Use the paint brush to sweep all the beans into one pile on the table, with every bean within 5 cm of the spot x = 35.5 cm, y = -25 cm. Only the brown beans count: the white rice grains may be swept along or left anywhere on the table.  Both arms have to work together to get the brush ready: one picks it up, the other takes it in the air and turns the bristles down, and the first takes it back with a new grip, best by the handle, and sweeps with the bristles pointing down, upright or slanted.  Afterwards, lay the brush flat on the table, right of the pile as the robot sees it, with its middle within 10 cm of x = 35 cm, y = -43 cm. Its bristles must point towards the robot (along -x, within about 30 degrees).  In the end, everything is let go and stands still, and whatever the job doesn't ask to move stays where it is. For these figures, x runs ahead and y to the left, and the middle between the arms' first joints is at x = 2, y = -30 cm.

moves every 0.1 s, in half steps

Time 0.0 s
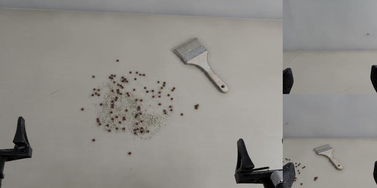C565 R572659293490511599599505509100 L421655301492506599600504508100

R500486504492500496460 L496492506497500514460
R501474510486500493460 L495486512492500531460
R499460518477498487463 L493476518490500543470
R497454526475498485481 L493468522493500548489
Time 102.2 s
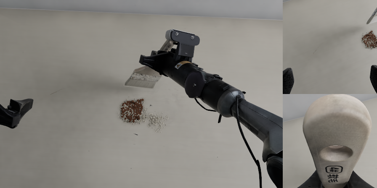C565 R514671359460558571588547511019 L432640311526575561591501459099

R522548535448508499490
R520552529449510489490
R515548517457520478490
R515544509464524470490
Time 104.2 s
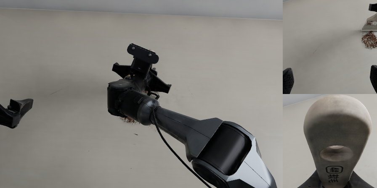C565 R510683353529565570591504458019 L432640311526575561591501459099

R499500476478504505490
R509468487486504501490
R516468493492506496490
R520476497496506494490
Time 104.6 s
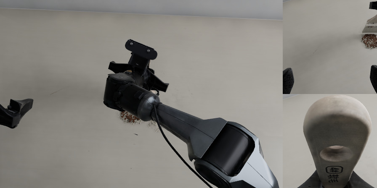C565 R508680351527571566591504459019 L432640311526575561591501459099

R522492497496506494490
R520502497496506494490
R520504497496506494490
R518502497498506494490
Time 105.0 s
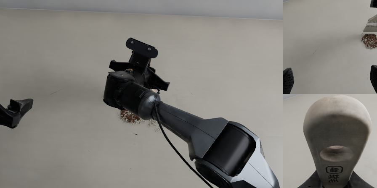C565 R509679351527571565591503458019 L432640311526575561591501459099

R516502497498504496490
R510502497
R504502498
R504502498
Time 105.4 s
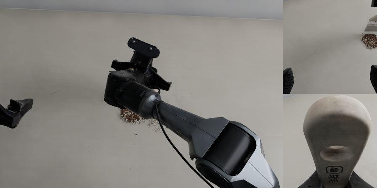C565 R510679351530571564590502456019 L432640311526575561591501459099

hold
hold
hold
hold
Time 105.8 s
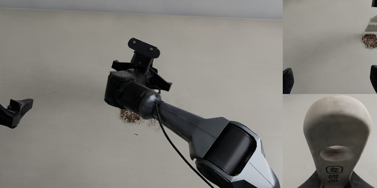C565 R511679350530571564590501456019 L432640311526575561591501459099

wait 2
R518502491486496501490
R537502482470492502490
R551506473458488504490
R554510471454486505490
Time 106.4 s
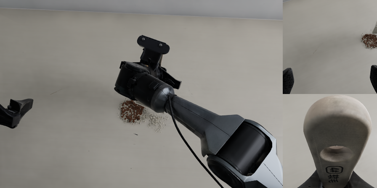C565 R517679347527581552591496460019 L432640311526575561591501459099

R552522469454484507490
R550532465454484509490
R550542463455484511490
R548546461455484513490
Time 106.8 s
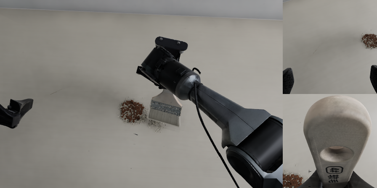C565 R527684342520593531594490468019 L432640311526575561591501459099

R546550461455486515490
R546554461455486517490
R546558459457490518490
R546562457457492518490
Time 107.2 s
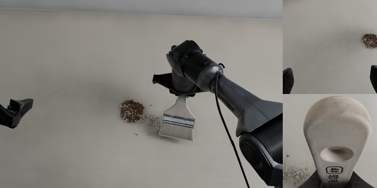C565 R536692335510599508597492476019 L432640311526575561591501459099

R530548468469496514490
R526548470471498514490
R524552471473500514490
R526556468473500514490
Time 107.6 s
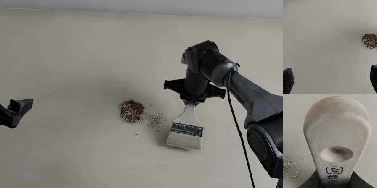C565 R541698331503600493598496478019 L432640311526575561591501459099

R521548475477502511490
R515540481480502509490
R511534483484502507490
R509532483484502507490
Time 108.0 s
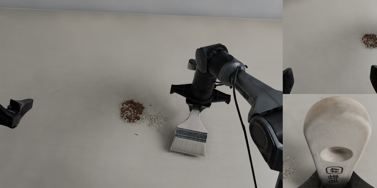C565 R545703328498599485597499478019 L432640311526575561591501459099

R509530483486502505490
R507528486486502505490
R507526486488502505490
R507526484488502505490
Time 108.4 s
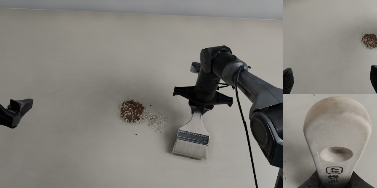C565 R546705327495598480597500477019 L432640311526575561591501459099

R507526484488502505490
R503522488490502503490
R500518492492502502490
R498514492494502500490
